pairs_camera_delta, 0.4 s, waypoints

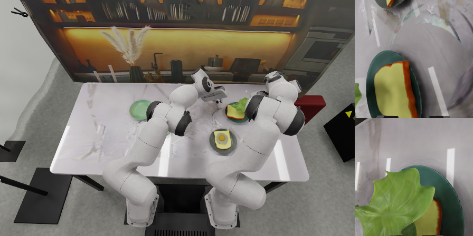R 516 -96 1298, -59 31 75, 80 30 51, 8. L 290 -114 1342, 63 62 47, -66 10 74, 22. Camera 1183, -2 -53 -85

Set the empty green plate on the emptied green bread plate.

R: position x=+8 y=-2 z=+3 rotation rx=-0.8 ry=+0.2 rz=-1.1 grip=-2 | L: position x=-68 y=+12 z=-12 rotation rx=+0.4 ry=+6.3 rz=+11.7 grip=+1
